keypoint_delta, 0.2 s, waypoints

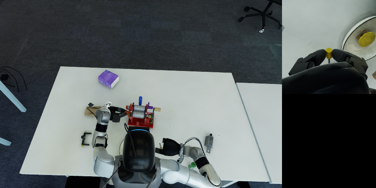R 144 972 289, -29 92 27, -95 -25 -18, 11, tips -13 76 127, -13 95 124, -50 43 60. L -64 916 480, 99 1 -13, 9 68 73, 21, tips 6 67 124, 8 95 129, 45 40 55. Camera 1053, 2 83 56, 100 -3 0

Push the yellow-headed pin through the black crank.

R510493516455489490477487499i500500500m500500500 L500500500498486484502515515t500500500i500501500
